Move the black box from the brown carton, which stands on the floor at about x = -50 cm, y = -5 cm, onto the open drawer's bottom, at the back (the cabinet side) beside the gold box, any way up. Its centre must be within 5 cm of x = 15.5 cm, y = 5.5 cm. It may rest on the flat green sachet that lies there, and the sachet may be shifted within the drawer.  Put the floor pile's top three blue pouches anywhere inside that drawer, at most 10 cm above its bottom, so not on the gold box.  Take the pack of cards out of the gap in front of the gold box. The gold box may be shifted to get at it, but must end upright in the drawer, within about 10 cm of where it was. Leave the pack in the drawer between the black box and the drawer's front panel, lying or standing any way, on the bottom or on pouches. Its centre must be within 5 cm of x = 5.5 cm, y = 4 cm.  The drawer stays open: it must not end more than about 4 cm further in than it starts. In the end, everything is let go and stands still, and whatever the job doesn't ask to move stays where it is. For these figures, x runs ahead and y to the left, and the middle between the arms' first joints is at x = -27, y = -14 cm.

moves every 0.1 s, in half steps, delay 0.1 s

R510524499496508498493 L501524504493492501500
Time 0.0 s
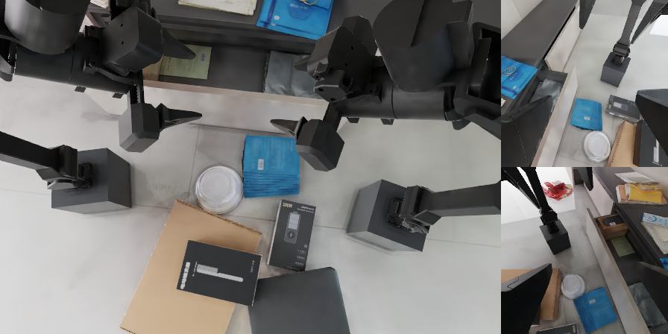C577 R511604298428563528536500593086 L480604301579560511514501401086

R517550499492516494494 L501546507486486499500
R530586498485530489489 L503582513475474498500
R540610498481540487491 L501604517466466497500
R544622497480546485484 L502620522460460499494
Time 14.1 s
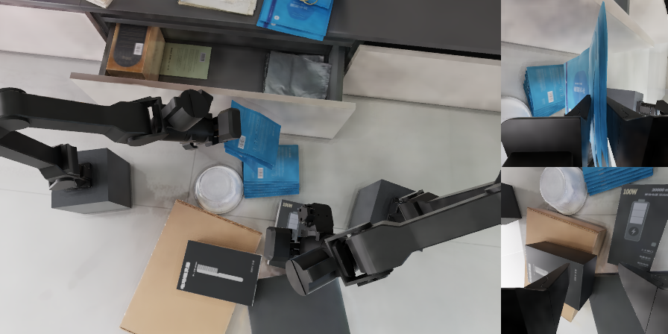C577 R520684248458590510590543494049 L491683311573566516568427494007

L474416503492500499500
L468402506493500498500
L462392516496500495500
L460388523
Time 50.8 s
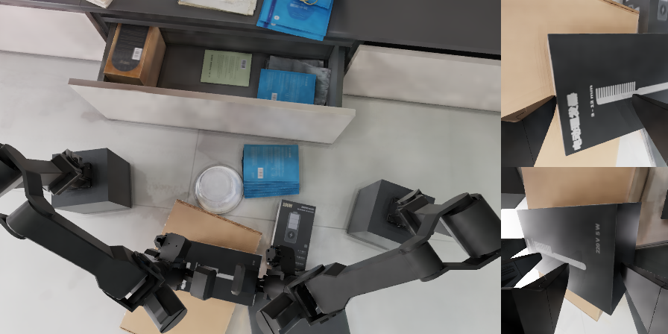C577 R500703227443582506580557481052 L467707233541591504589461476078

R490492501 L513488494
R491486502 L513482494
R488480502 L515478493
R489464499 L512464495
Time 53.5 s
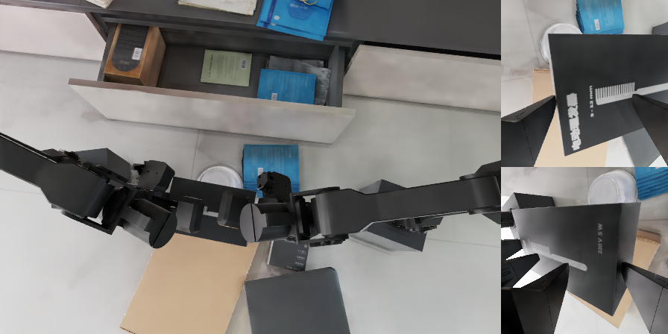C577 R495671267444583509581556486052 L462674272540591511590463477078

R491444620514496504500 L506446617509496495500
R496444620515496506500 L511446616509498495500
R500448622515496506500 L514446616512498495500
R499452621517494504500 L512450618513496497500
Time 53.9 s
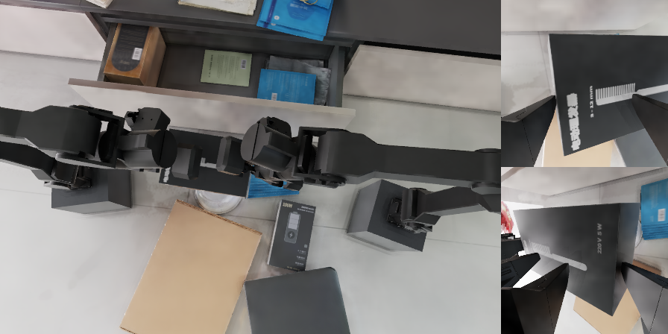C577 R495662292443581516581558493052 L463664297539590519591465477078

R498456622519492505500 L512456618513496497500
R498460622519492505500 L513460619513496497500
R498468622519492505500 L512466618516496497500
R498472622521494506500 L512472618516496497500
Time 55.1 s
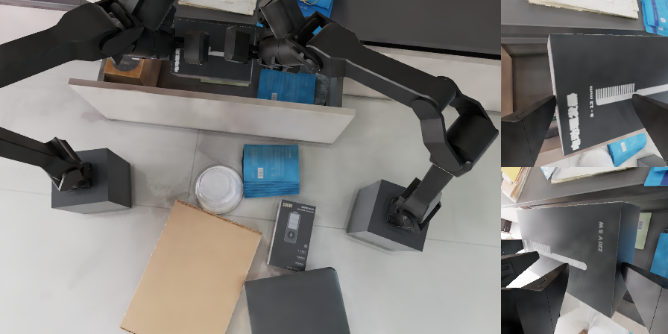C577 R496669354443571541581555519052 L463670358538580546592471474078

R484582518514498501500 L509586521510504497500
R486578514511496501500 L511582519509504495500
R487572516510496502500 L511576519507504496500
R487570519510496502500 L512574521507504496500
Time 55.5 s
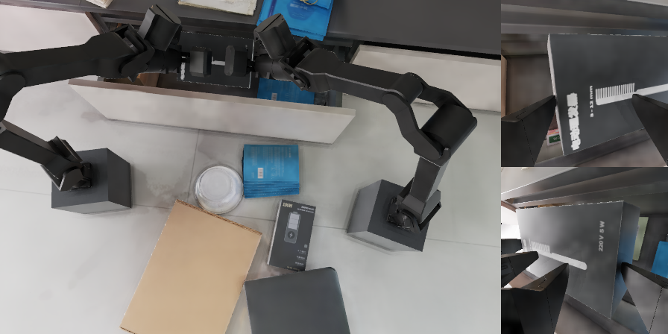C577 R495687358444569546582552523052 L463688362539578550592472472078

R488564523508498504500 L515566527506502495500
R489554527508498504500 L516560528505502496500
R491546526507496502500 L517550527505504496500
R491538523507496502500 L518544524505504496500
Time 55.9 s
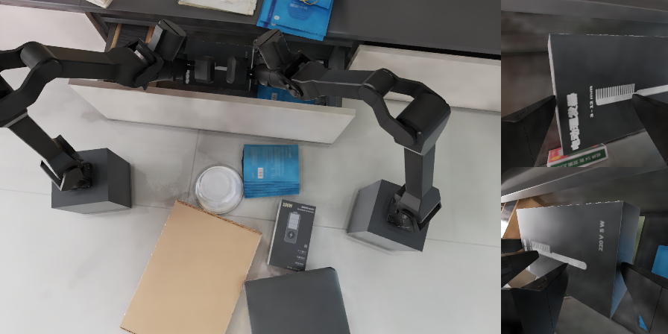C577 R496701364444567549583550525052 L463702368538576553592473472078

R490530522505496503500 L516534523505504496500
R488526520504496505500 L516530523
R488520520 L515524521
R487516519 L515520521
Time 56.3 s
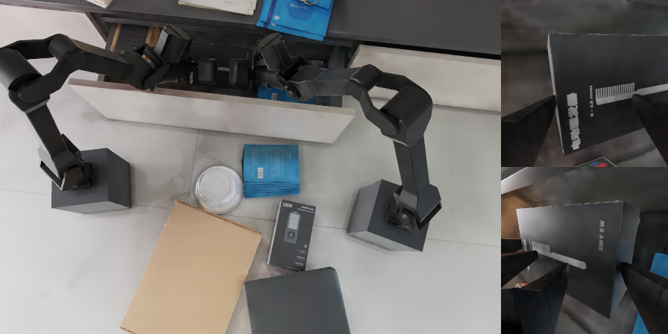C577 R497709369444566550582550526052 L464710373538575554592473471079

R487516516 L517518517
R486520512 L517520514
R487508503 L514512504
R485500494 L514502498
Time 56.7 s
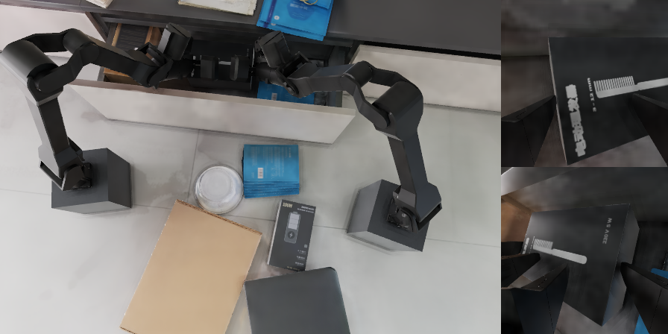C577 R497712373444565551582550526052 L464714377538574555592474472078

R487498490 L515498493
R487496490 L512498493
R487498490 L515498493
R487496490 L515496493
R487498490 L515496493
R487496490 L514498491
R487496490 L512498493
R487498490 L513496494
R493500495500496500500 L500498497499502498500
R501498502 L488500502499500498500
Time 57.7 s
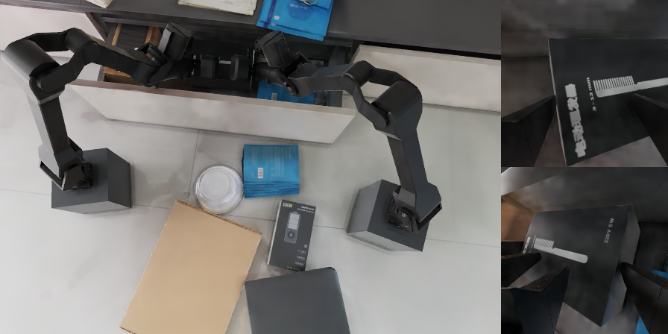C577 R497712373444565551582550526052 L464714377539574555592473471078

R504498505500498500500 L491486495
R508500506 L493470488
R504498505 L495444475
L493428464
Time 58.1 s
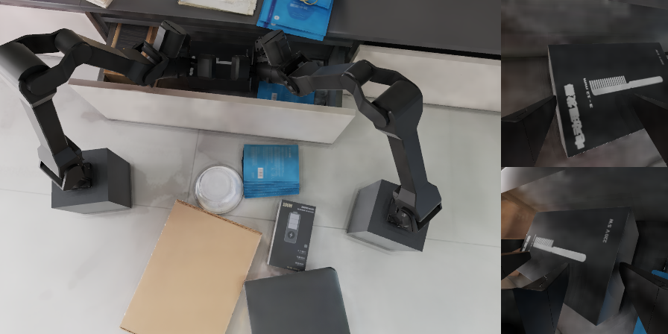C577 R497712373442565549581551528051 L463708375541574553591471470078

L489412446497498503500
L485400435
R483498501 L461406428486494512500
R467498504 L441416427475492521500
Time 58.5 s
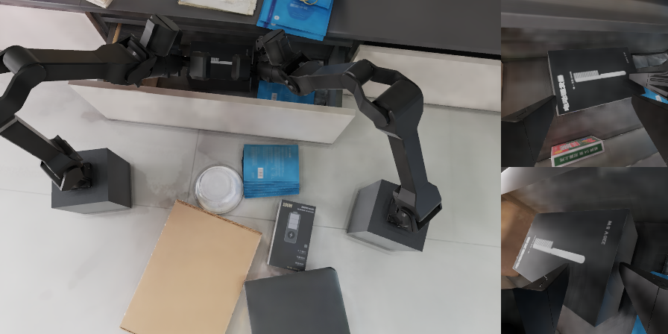C577 R496712374442565549581551528051 L460689363539576552592473472078

R455496506 L425434419472488529500
R451496504 L420450410475486529500
R450498503 L421476402483486527500
R451498504 L421492399491488526500
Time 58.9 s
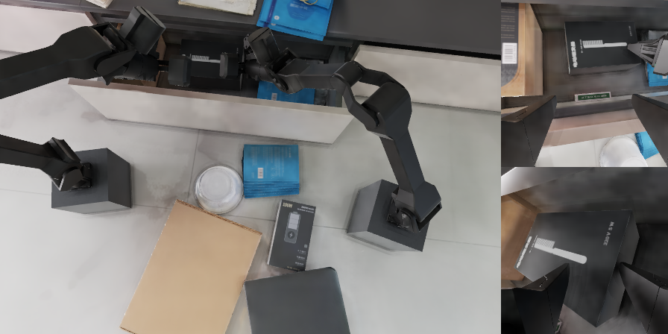C577 R487712375442565550581551529051 L444678345518590539598488484078

R451500504498502501500 L434506417494492521500
R451498504 L443510435496492517500
R456500503 L463532474499494511500
R460500502 L476552502498498507500
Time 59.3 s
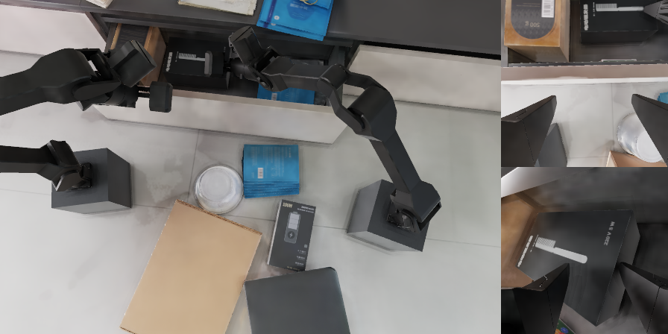C577 R478711376442565550581551528051 L433681331504593537600500490078

R488492495 L485556520
R510482487 L491548523
R517464470 L496528514
R510440463 L498508504
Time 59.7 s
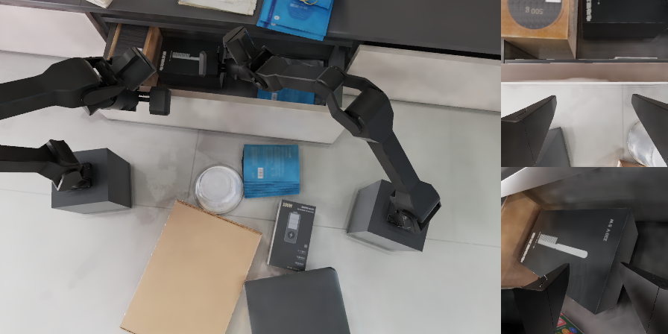C577 R478708373442565549581551528051 L431690336503593537599500490078

R509418448
R513406440
R524410435
R533412433
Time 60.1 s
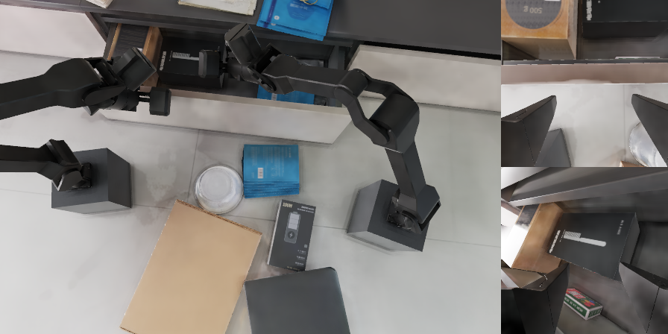C577 R480690362442565550581551528051 L431690335503593537599501490078

R549422433
R563430432
R567436436
R564440439
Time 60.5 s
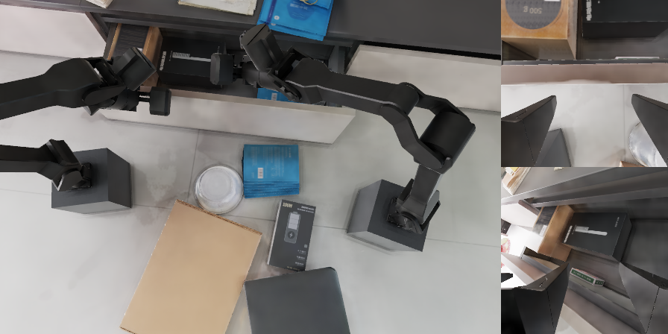C577 R491674349442565550581551528051 L431690335503593537599501490078

R548456455
R536472468
R518486485
R506496495
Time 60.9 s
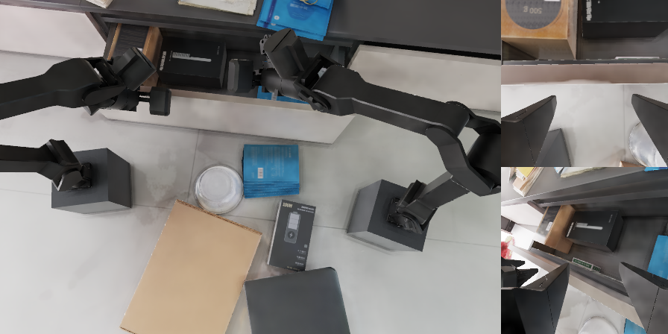C577 R498667342442564550581551528051 L431690335503593537599501490078

hold
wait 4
L502500512
L504500523
L504498530
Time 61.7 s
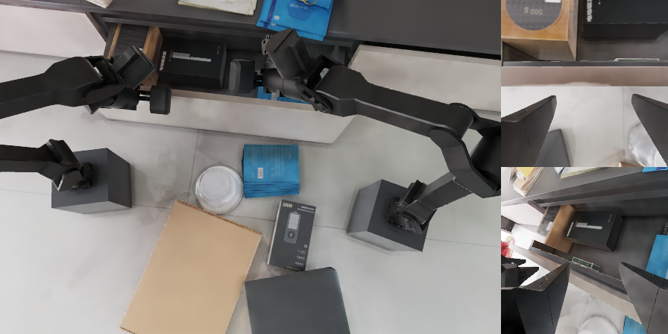C577 R499667342442564550581551528051 L431690337503593537600500490078

L504500530
L506498532
L504498530503500500500
L503498519
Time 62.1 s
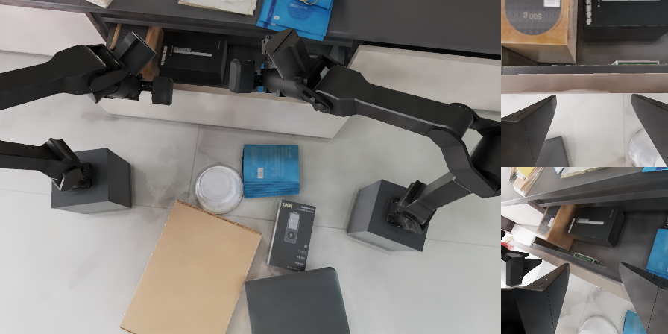C577 R499667342442564550581551528051 L432690343503593536600501490078

L501498507
L496490485
L492482465
L485462450
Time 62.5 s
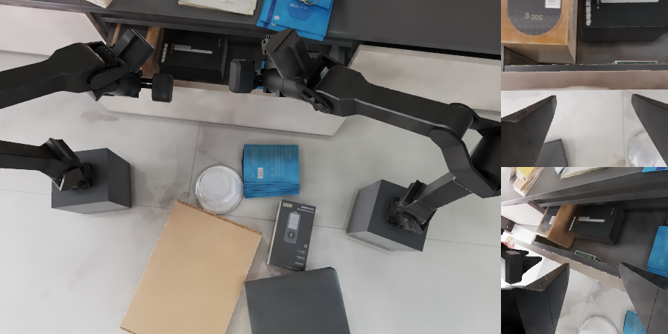C577 R499667342442564550581551528051 L431688341504593537599500490078

L478446445
L474432447
L473426449
L479440463
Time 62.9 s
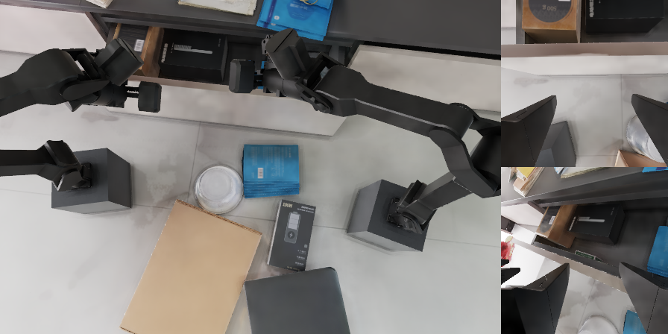C577 R499667342442564550581551528051 L427675330503593537599500490078

L484458474
L493480488
L497494497
hold
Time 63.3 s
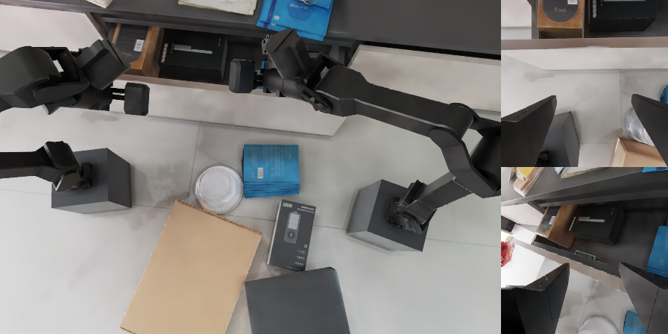C577 R499667342442564550581551528051 L425670327504593538599500490078

hold
hold
hold
hold
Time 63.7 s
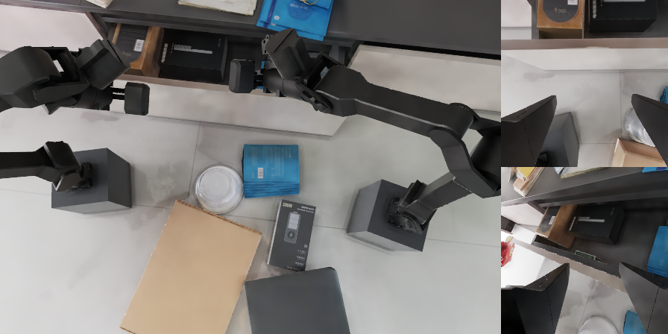C577 R499667342442564550581551528051 L425670327504593538599500490078

hold
hold
hold
hold
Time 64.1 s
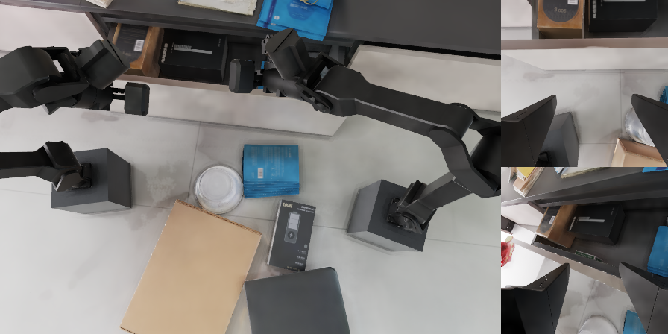C577 R498667342442564550581551528051 L425670327503593538599500490078

hold
hold
hold
hold
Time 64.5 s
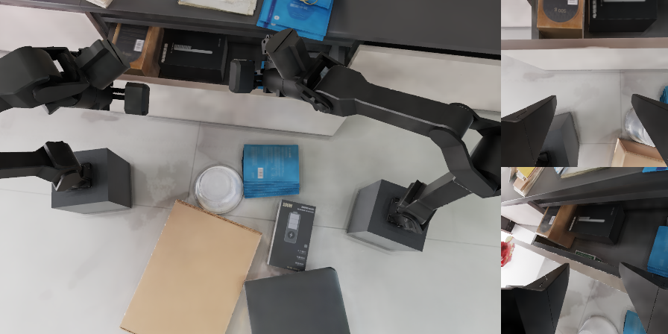C577 R498667342442564550581551528051 L425670327503593538599500490078

hold
hold
hold
hold
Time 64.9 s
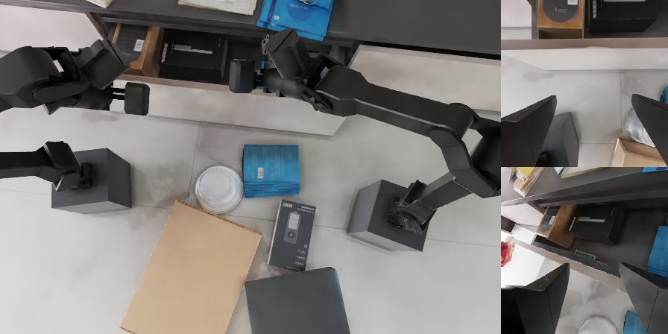C577 R498667342442564550581551528051 L425670327503593538599500490078

done
